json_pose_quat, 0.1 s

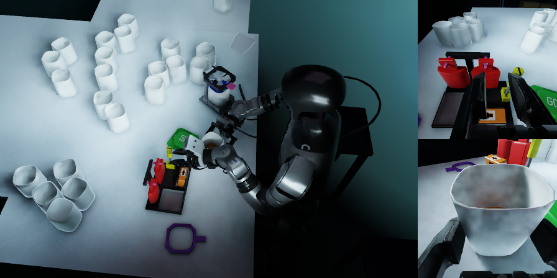R 281 -35 39, 27 92 -29, 96 -28 0, 72. L 360 105 138, 93 18 -32, 20 -98 2, 29. Camera 58 608 1090, 20 -53 -83, -94 -35 0
{"right": {"position": [0.281, -0.035, 0.039], "rotation": [0.358, -0.642, -0.482, -0.476], "gripper": 0.072}, "left": {"position": [0.360, 0.105, 0.138], "rotation": [0.048, -0.807, -0.087, -0.582], "gripper": 0.029}}

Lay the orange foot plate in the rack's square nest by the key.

{"right": {"position": [0.281, -0.035, 0.040], "gripper": 0.059}, "left": {"position": [0.367, 0.078, 0.143], "rotation": [0.026, -0.812, -0.082, -0.577]}}
